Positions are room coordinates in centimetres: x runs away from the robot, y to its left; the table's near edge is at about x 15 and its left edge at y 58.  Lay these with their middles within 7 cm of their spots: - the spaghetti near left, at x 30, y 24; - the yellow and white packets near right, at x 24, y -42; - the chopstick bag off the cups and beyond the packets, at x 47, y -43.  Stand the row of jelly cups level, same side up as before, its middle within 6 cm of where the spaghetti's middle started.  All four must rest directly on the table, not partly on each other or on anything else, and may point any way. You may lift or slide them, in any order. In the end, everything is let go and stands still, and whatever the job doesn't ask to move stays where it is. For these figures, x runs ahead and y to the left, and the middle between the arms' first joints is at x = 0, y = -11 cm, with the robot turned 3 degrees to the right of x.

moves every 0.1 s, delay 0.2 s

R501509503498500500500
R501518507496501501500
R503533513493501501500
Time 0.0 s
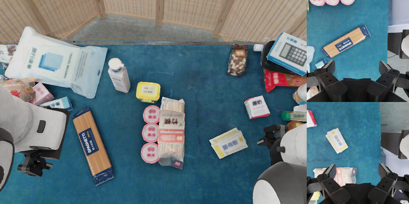C569 R569641265500600500493500400085e560556149 L444641274501600498491498400085e435555158

R504546518490502501500
R505561524486503502500
R506571529483504502500
R508580534480505502500
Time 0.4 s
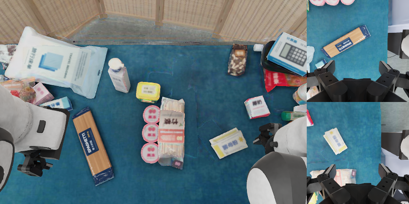C569 R569650267500600494493494400085e560552159 L444641274501600498491498400085e435555158

R509586539479505503500
R509587541479505503500
R509586541479506503500
R507579537481506502500
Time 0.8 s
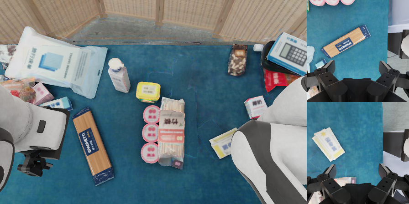C569 R571672275498597477491476403085e563549187 L444641274501600498491498400085e435555158

R506573533483505502500
R504563527489504502500
R503554522493504501500
R502542516497503501500
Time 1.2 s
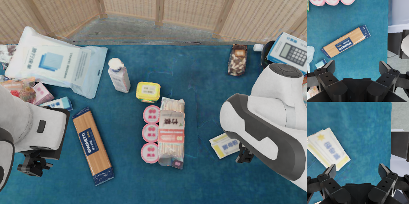C569 R572693282495592461489461409085e566554216 L444641274501600498491498400085e435555158

R502533511499503500500
R501520507
R501512505
R501506504
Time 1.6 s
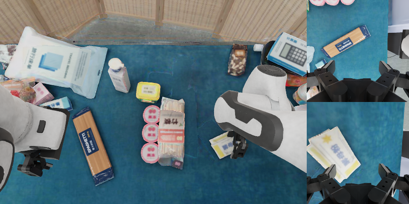C569 R573704285495591459489458410085e567560228 L444641274501600498491498400085e435555158

R501504504
R501504504
R501504503
R501505502
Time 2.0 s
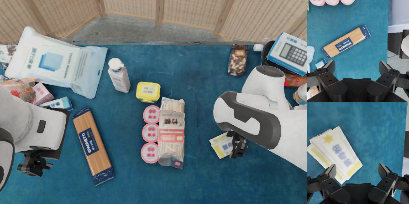C569 R573704286495591459489459410085e567561229 L444641274501600498491498400085e435555158

R500505502499503500500
R500505502499503500500
R500505502
R500505502
R500505501
R501505501
R501504501
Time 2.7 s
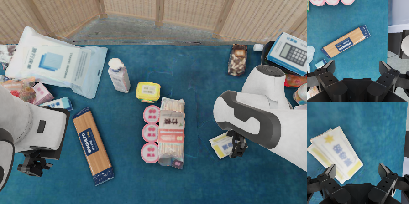C569 R573704286495591459488459410085e567561229 L444641274501600498491498400085e435555158

R501502501
hold
hold
hold
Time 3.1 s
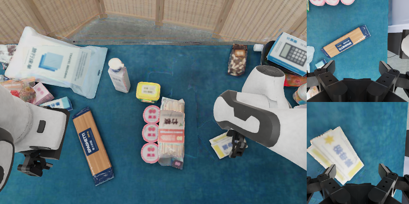C569 R573705286494591459487458410085e568562231 L444641274501600498491498400085e435555158

hold
R502510500
R504518499
R504526501
R505530504
R504528507
R503524509
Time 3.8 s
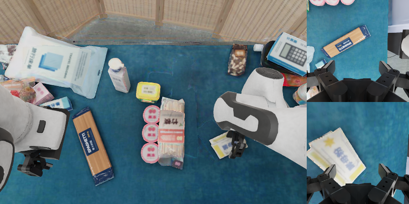C569 R574710286494591458486458411085e568564233 L444641274501600498491498400085e435555158

R502517502
R502512495
R502507482
R502504470
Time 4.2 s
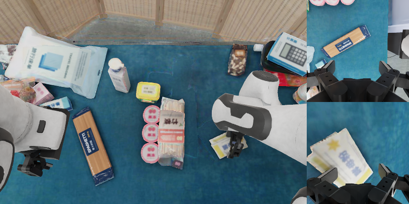C569 R574715287494590458486457411085e569567237 L444641274501600498491498400085e435555158

R502502458
R502499450
R501499443
R501499440
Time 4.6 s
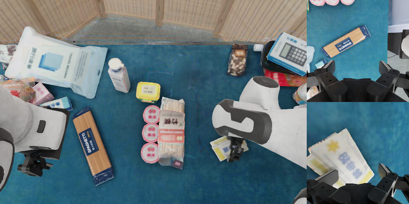C569 R575716281494591458485458411085e569565235 L444641274501600498491498400085e435555158

R501499440501497501500
R501499440501496501500
R502499440501496501500
R502499440500496501500
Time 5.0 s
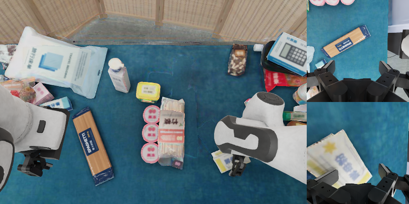C569 R575716268493591458483458411085e569561230 L444641274501600498491498400085e435555158

R503499441500496501500
R503499441501496501500
R503499443501495501500
R503498443501495501500
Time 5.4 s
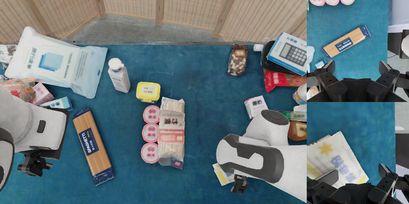C569 R576716255492590458483457411085e569558224 L444641274501600498491498400085e435555158

R502498450501495501500
R502498457501495501500
R501498469501495501500
R501499479501496500500
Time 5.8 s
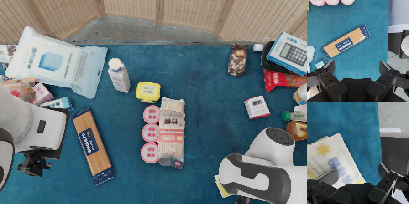C569 R576716244493590458483457411085e569555219 L444641274501600498491498400085e435555158

R501499486501496500500
R502499489501496500500
R502499490501496500500
R502499490501496500500
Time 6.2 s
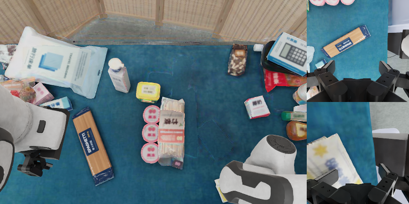C569 R576716241493590458484457411085e569555217 L444641274501600498491498400085e435555158

R502499490501496501500
R501499490501496501500
R501498491501497501500
R501498492501497501500
R501499492501497501500
R501499493501497500500
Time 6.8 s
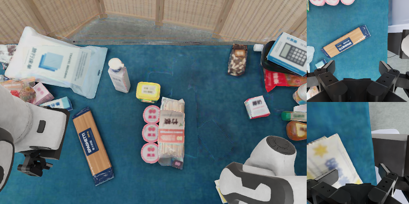C569 R576716240493590458484457411085e569554217 L444641274501600498491498400085e435555158

R502499494501497500500
R501499494501497501500
R501498494
R501498494
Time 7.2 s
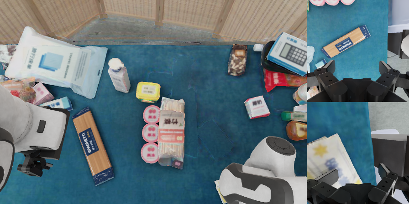C569 R576716240493590458485457411085e569554217 L444641274501600498491498400085e435555158

R501498494
R501498494
R501498494
R501499495
R501499496
R501499498
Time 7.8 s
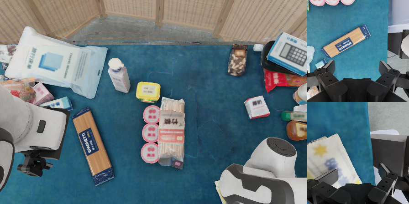C569 R577716239493590458486457411085e569554216 L444641274501600498491498400085e435555158

hold
hold
hold
hold
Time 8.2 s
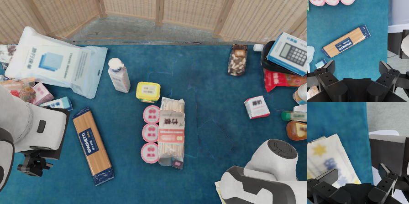C569 R577716238493591458487458410085e569554215 L444641274501600498491498400085e435555158

hold
R500491501502500499500
R500481501503499499500
R496465504505499499500
R492452507506499499500
R476448518507499499500
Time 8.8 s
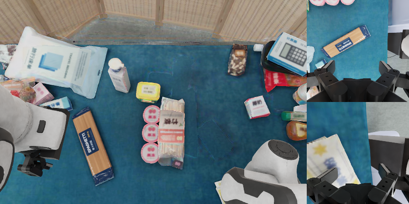C569 R577713239494592460488460409085e568552210 L444641274501600498491498400085e435555158

R461449529508498499500
R441462541509497499500
R427475548509498499500
R420486552509499499500
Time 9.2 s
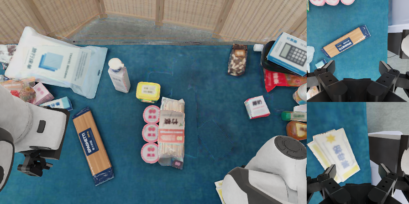C569 R571701247496595469491469405085e565548197 L444641274501600498491498400085e435555158

R418493557509499499500
R419498561509500499500
R419501563508500500500
R418504563508501500500
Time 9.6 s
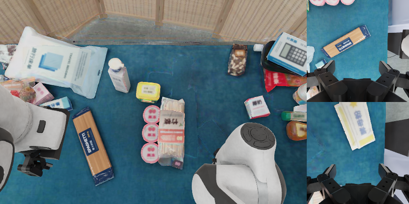C569 R550696261499598481496481402085e560548195 L444641274501600498491498400085e435555158

R417506564508501501500
R419507561507500500500
R422507559507500500500
R428510554506501500500
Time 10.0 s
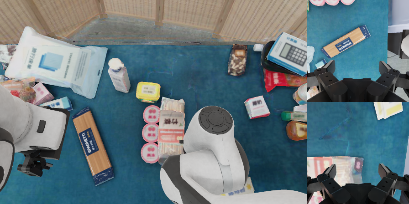C569 R529694278500600493499493400085e556550204 L444641274501600498491498400085e435555158

R433514549506501500500
R443520540503502500500
R450525534
R461527526
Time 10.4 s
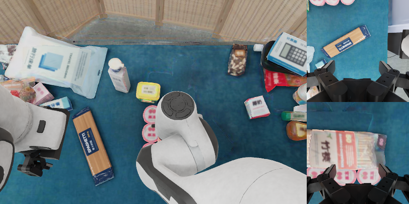C569 R512696292500600501501501400085e551554215 L444641274501600498491498400085e435555158

R468527521
R476520515
R481513510
R484507507
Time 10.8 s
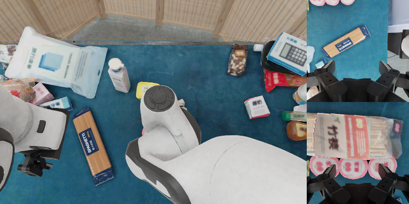C569 R505702297500600500501500400085e548559224 L444641274501600498491498400085e435555158

R486504506
R486503505
R486503504
R486503504
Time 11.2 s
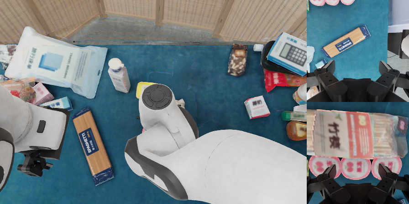C569 R505703298500600500501500400085e548560226 L444641274501600498491498400085e435555158

R486503503
R488503503
R491503503
R492503503
